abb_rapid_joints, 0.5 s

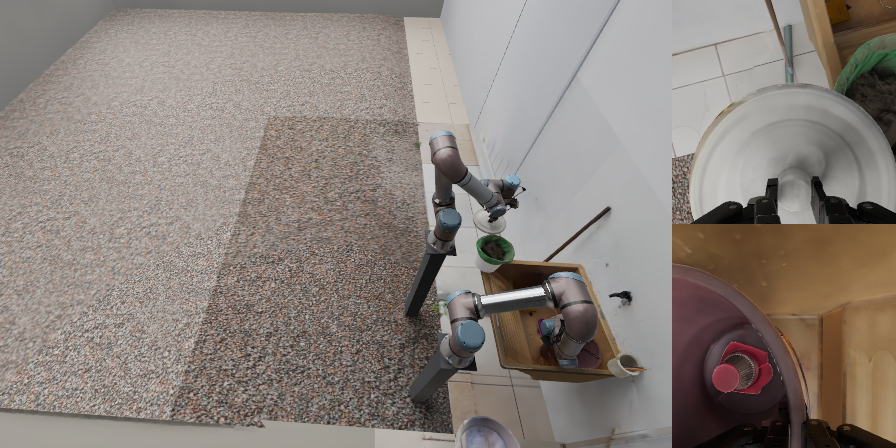R joints 92 -28 99 -167 -91 -88, 624 -156 217, 10 0 -100, -100 0 -10, 9. L joints 92 -104 144 -130 -90 -162, 291 448 540, -1 0 -100, -27 -96 0, 29. Camera -526 -828 2095, -4 60 -80, 100 6 0
T_ROB_R: MoveAbsJ [91.6,-28.1,99.1,-166.5,-90.7,-87.6], vmax, fine, tool0;
T_ROB_R: g_MoveTo 8.7;
T_ROB_L: MoveAbsJ [91.9,-104.4,144.1,-129.8,-90.2,-162.1], vmax, fine, tool0;
T_ROB_L: g_MoveTo 28.8;

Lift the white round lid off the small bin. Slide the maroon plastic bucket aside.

T_ROB_R: MoveAbsJ [91.5,-27.0,98.1,-166.8,-90.7,-87.6], vmax, fine, tool0;
T_ROB_R: g_MoveTo 0.1;
T_ROB_L: MoveAbsJ [117.0,-93.6,134.4,-131.1,-90.4,-137.0], vmax, fine, tool0;
T_ROB_L: g_MoveTo 0.0;
